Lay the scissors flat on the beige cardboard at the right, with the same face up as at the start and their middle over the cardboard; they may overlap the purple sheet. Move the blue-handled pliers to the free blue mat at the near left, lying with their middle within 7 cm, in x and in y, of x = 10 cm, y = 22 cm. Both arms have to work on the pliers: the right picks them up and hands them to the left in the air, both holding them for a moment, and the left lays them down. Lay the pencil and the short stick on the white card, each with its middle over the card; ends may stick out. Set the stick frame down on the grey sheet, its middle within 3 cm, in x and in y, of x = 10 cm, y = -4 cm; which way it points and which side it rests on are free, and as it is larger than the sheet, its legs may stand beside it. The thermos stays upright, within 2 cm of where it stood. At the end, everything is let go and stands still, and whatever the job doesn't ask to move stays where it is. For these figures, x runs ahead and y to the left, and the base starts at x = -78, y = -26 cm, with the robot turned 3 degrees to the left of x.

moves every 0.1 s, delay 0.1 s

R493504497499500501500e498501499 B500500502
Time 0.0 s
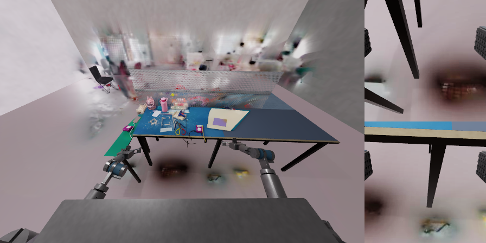C541 R603690397501567574600499500092e606641253 L396696386497564577600504501093e396643238 E500541

R472515488495499502500e493502499 L500503498
R445527474490497504500e485503498 L500504498
R422535460487496506500e478503496 L500502499
R408537446484497506500e472504494 L500502498
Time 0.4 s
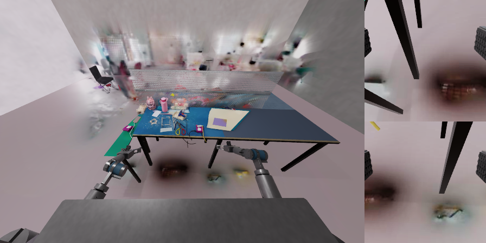C541 R586698388495575566600506501092e601641252 L396696386497564577600504501093e396643238 E500541

R400535432481497505500e468503494 L500503498
R400528422481498503500e465501493
R407518416482499500500e463500491
R416507414484500498500e463498490
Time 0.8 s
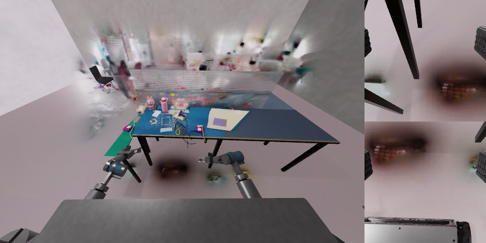C541 R544712357488590542599513500092e587642249 L396696386497564577600504501093e396643238 E500541

R430498418487502497500e465496490
R443490424490502495500e467495490
R456484433493503494500e470494491
R467481445496504494500e474494492
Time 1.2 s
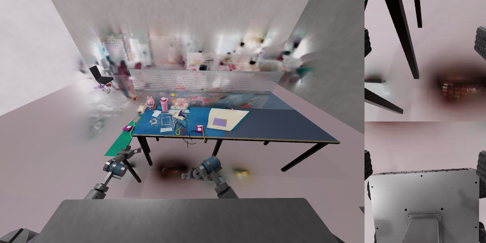C541 R515710321494597524599508493092e572640245 L396696386497564577600504501093e396643238 E500541

R477481457498503495500e479494494
R485485469499503496500e485496495
R493492483500502497500e491497498
R498497496e498499499
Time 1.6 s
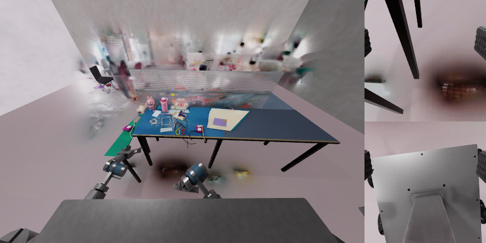C541 R506703304502598520599501487092e564638242 L396696386497564577600504501093e396643238 E500541

hold
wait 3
L503500500499500499500e500500501
L510501500498498496500e501500504
L519504499496496491500e503500508
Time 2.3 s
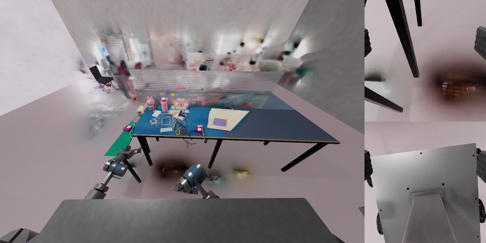C541 R505702303503598520599500487092e563638242 L397697385497565576600503502093e396643239 E500541

L529505498494495487500e506500512
L539504497492494484500e507500516
L547503494490493483500e508499519
L555501490488492481500e510498522
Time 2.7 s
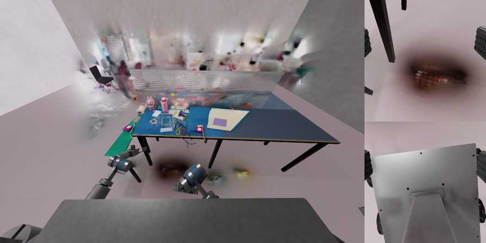C541 R505702303503598520599500487092e563638242 L411699384505572569598482512093e399643244 E500541

L561499486486492480500e511497525
L565495480483492481500e512496527
L568490474482493483500e513494529
L567486468481494485500e513493529
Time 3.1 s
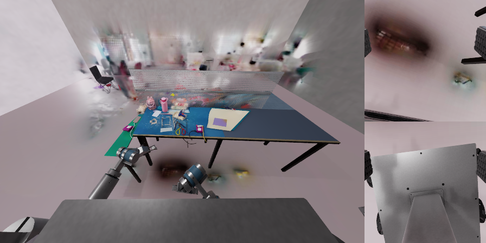C541 R505702303503598520599500487092e563638242 L438698376520583552586459532093e403641255 E500541

L563482463479494487500e514491530
L558478458479495490500e514490530
L550475454480496494500e514489529
L540474451480497497500e514488528
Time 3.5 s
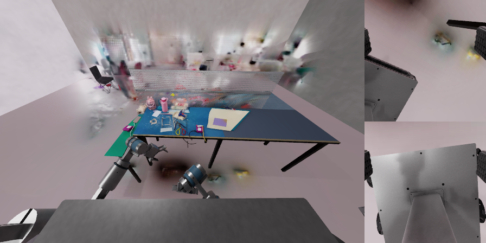C541 R505702303503598520599500487092e563638242 L465691358532591526573459554093e409637268 E500541

L530473452481497500500e513486527
L520474454483498504500e513486525
L511474458486499506500e512486523
L504475463488499507500e511487520
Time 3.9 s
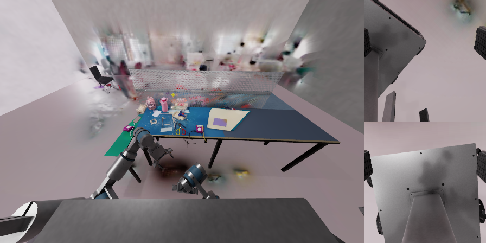C541 R505702303503598520599500487092e563638242 L476680337530596502570477567093e415632279 E500541

L499478467490499508500e510488517
L496481474493500508500e508489514
L494485481495500507500e506492511
L494489487497500505500e504494507
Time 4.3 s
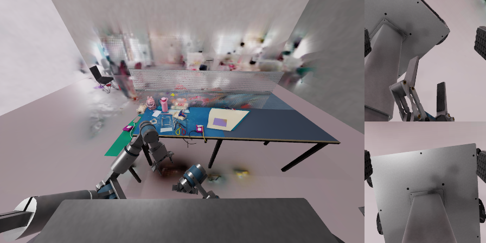C541 R505702303503598520599500487092e563638242 L476671324519598489570495571093e419627286 E500541

L496494493499500503500e502497504
L499498498e501499501
hold
hold
